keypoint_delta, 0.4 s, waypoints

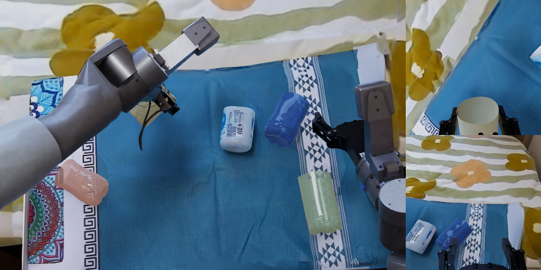R 233 948 385, -16 58 80, 98 -1 20, 70. L -80 1037 465, 11 94 31, 65 17 -74, 59. Camera 1121, 0 94 35, 100 0 0

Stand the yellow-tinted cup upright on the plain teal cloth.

L478498402592440522614460525
